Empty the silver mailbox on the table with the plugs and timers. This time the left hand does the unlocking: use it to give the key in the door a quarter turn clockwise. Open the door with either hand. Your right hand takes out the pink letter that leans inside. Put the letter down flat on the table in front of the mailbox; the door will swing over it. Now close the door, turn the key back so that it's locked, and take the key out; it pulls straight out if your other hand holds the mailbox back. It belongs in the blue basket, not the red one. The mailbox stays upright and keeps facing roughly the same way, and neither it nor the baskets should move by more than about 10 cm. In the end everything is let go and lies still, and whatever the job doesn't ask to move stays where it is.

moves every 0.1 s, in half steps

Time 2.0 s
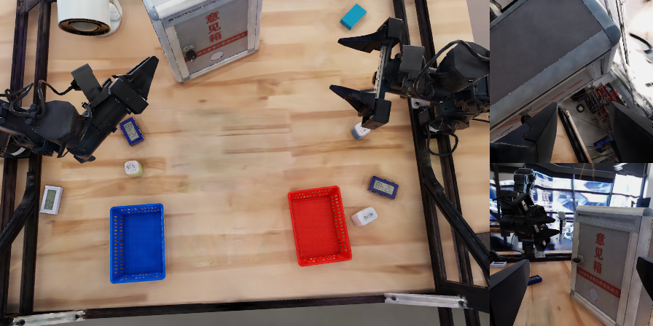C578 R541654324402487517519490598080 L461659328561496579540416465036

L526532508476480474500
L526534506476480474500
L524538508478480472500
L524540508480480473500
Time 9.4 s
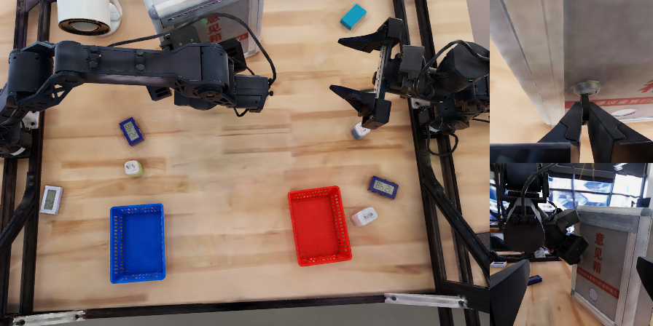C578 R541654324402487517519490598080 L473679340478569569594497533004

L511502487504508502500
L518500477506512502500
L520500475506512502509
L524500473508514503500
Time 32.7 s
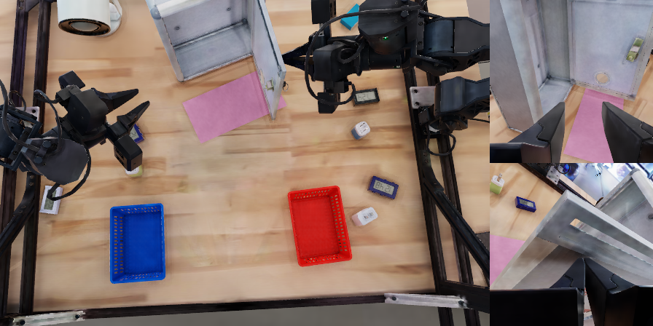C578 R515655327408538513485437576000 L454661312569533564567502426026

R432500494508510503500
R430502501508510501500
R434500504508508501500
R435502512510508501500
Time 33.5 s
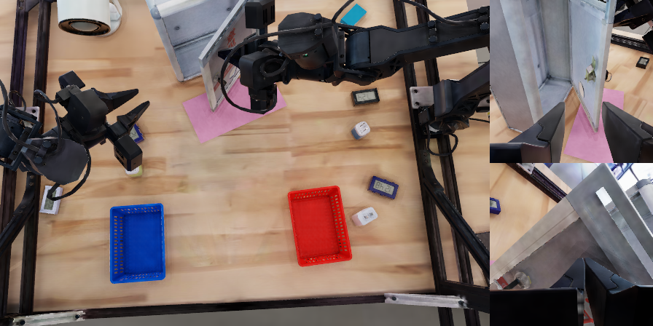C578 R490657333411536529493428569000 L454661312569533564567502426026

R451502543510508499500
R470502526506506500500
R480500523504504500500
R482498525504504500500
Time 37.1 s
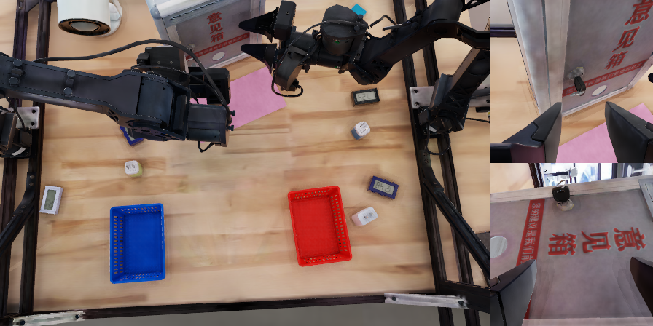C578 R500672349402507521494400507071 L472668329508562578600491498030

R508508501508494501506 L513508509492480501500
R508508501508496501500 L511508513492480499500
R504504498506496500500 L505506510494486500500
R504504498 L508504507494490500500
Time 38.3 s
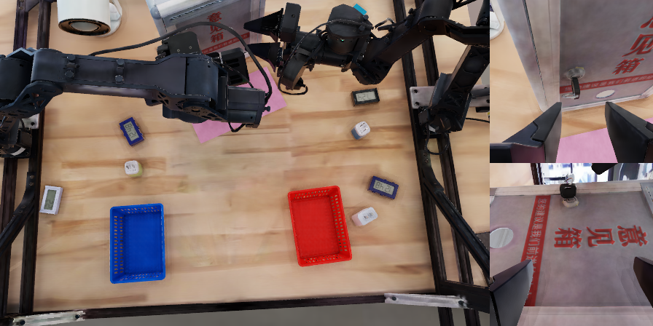C578 R502674350402505518495400500075 L476671333489569571597493522030

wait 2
L499510508500494500500
L495522518500488500500
L490530525500484500500
L490532529500482500500
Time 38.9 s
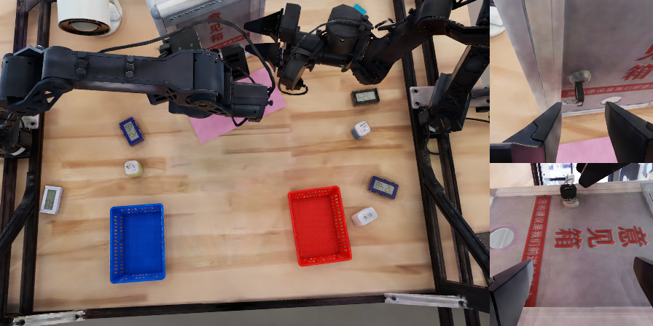C578 R502674350402505517495400500075 L475675336484569570595493530030

L492530528500484500500
L492524526500486500500
L495514516500492500470
L498506504500498500470
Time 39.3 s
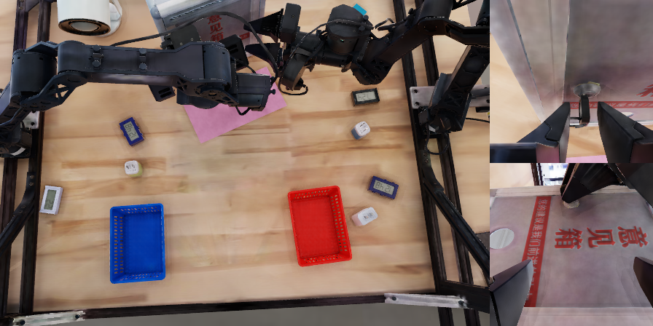C578 R502674350402505517495400500075 L474679340478569569593493537012

L500500498500500500481
hold
hold
hold
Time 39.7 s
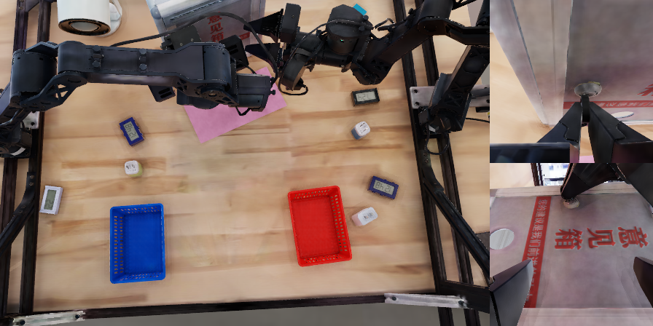C578 R502674350402505517495400500075 L474679340478569569593493537005

L500500500503500490496
L500500502507500480496
L500500502512500471496
L502500502514500467496
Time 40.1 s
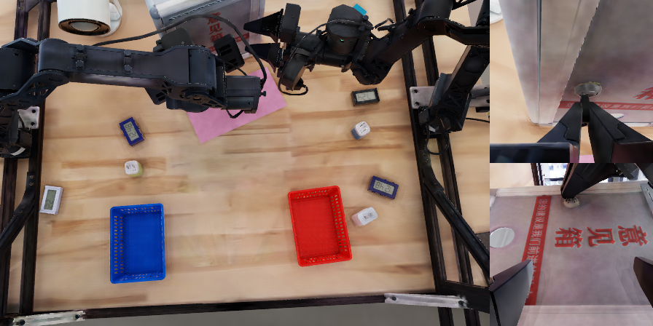C578 R502674350402505517495400500075 L474679340488568572591478536005

L502500504514498463496
L502500504514498463496
L502500502516498463496
L502498502516500463496
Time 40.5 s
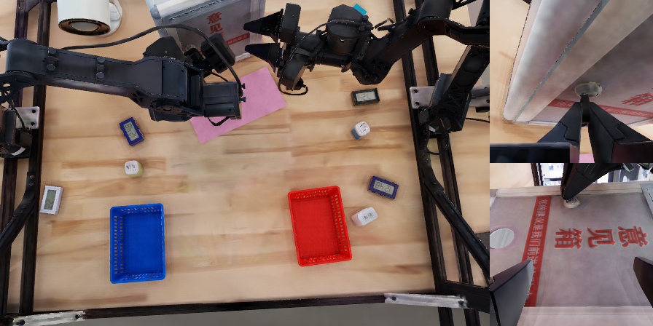C578 R502674350402505517495400500075 L475680341504561579581452533005

L500498502514500463496
L500498502514500463496
R486502497 L500498502514498463496
R472504494 L500498502514498463496
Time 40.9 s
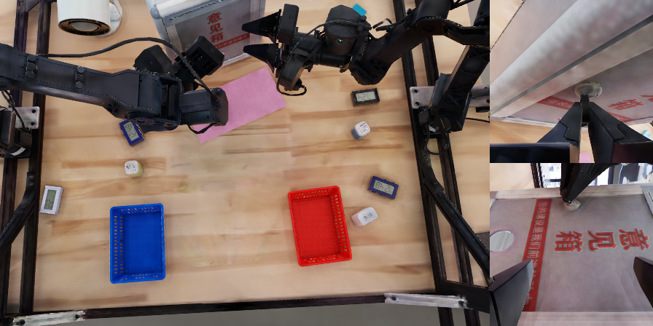C578 R501674349402505517495400500075 L475679341518549585566430527005

R457506487 L500498500516500463496
R447506485 L500498502516500463496
R439508482500502500500 L502496502517498461496
R441506484 L500498502514498463496
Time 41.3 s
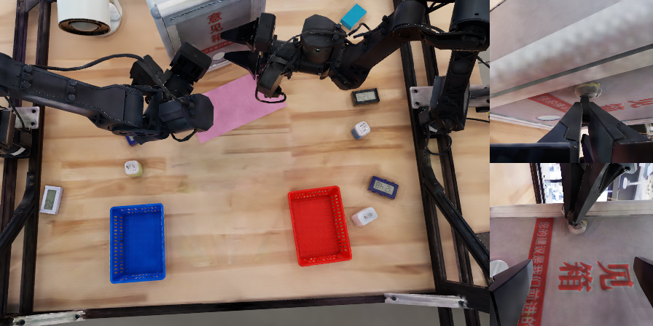C578 R490676346402505517495400500075 L476679341529533590545412518004

R443506486500504500500 L500496502514500463496
R445506488 L498496502514500463496
R452504493 L500496500514498463496
R462502498 L498496502514498463496
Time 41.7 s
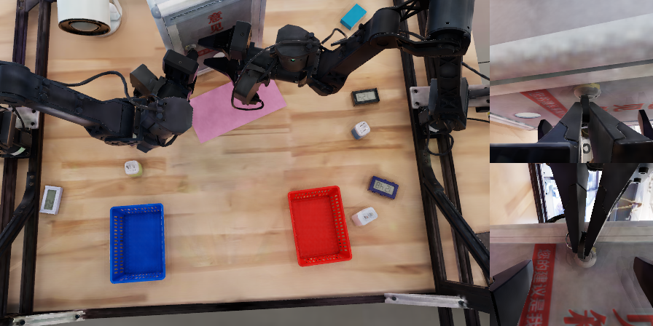C578 R480678344402505519495400500075 L477679342535515592521403508004

R468500502 L498496502516498463496
R468498504 L498496500516500463496
R480500503 L500496496510500477497
R494500506 L503498490503500492497
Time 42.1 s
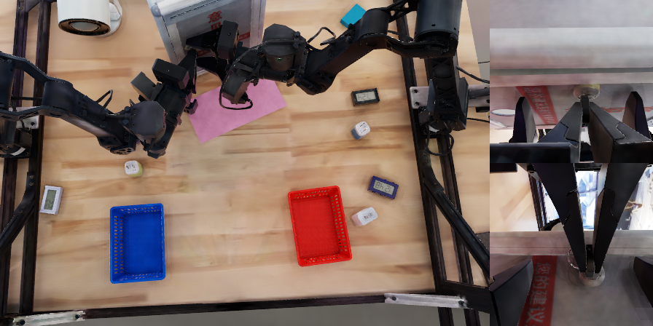C578 R475678344402505518494400500075 L477678341536500593502400500004

R500500504 L507500484
R498498506 L509498481
R500498506 L512498477
R501498508 L514498473
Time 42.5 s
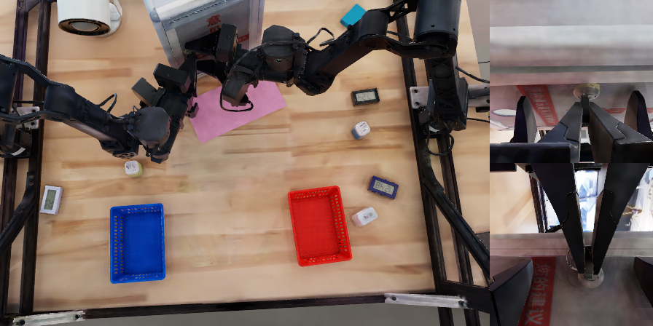C578 R474678342401505515494400499075 L477678339532500595501400500004

R501498510 L516496471
R501498512 L518496469
R501498516 L520498467
R503498518500506500500 L522498463500506500497
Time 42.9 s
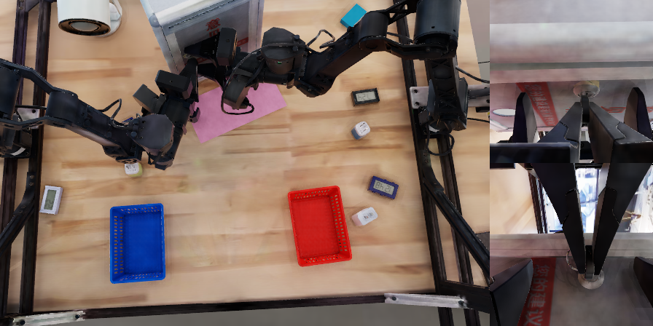C578 R474678339401505512494400498075 L477678337529500596501400500004

R503496520500508502500 L520498469500508500497
R503498522500508502500 L520496469500510498496
R500500500500500500500 L500500500500500500497
R500500500500500500500 L500500500
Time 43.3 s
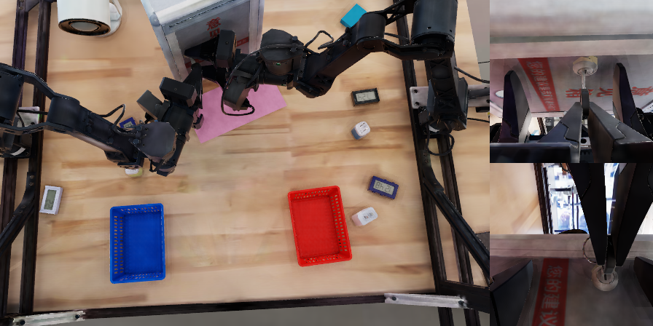C578 R474681340401508512492400499076 L479678333532500595502400500004

R501494512
R501496508
R501496508
R501496510 L502500496
R501496512 L502500496
R501496512 L504500494
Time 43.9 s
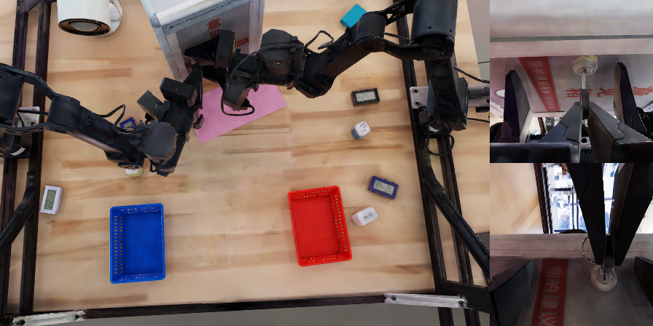C578 R474681340401508512492400499076 L480678333532500595501400500004

R501494512502504502500 L504500494
R501494514502506502500 L507500490
R501494516502506502500 L507500488
R501494512 L505500490
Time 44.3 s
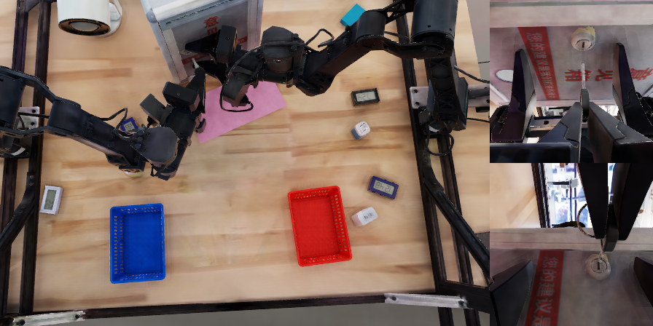C578 R474680343401506516493400498076 L481678331535500594501400500004

R502496506 L502500494500496502497
R500498504502502502500 L503500492
R500498504 L503500492
R500498504 L503500492
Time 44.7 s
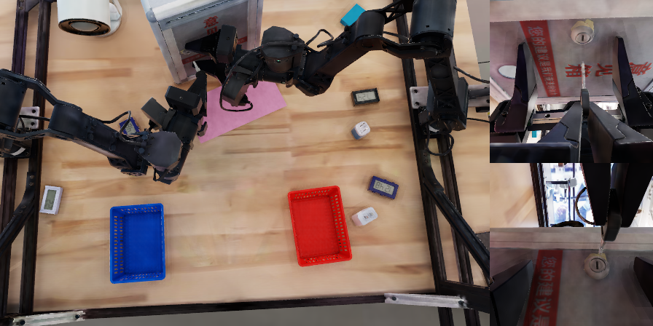C578 R474680343401505516494400497076 L482678329533500594502400500004

L503500492
L503502490
L500500494
L500500496
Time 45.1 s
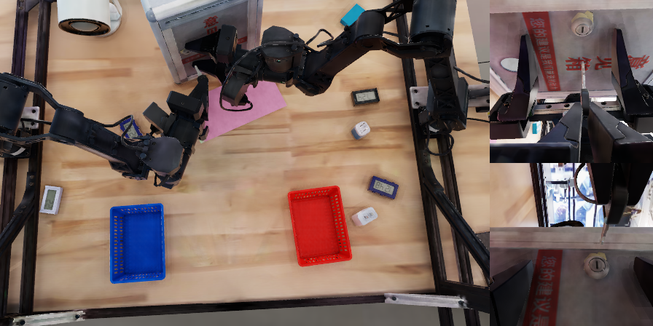C578 R474680343401505516494400497076 L483678327533500594502400500004

L500500494
L500500494
L500500494
L502500494
